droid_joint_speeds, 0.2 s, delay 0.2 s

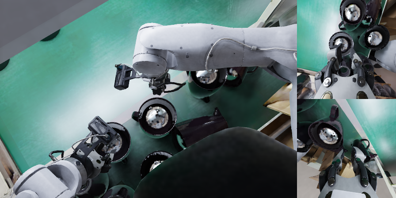R joints 18 -64 -16 -87 8 3 87, 418 -122 249, -7 -9 -99, 84 -54 -1, 22. L joints 60 -36 -62 -136 21 -10 -74, 309 101 283, 23 -55 -80, -92 -39 0, 21. Camera 184 38 1045, 26 -13 -96, -45 -89 0

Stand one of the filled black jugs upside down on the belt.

[0.19, -0.27, -0.37, 0.10, 0.29, -0.10, -0.13, 0.83, -0.39, -0.25, 0.65, 0.08, 0.17, -0.01, -0.03, 0.83]
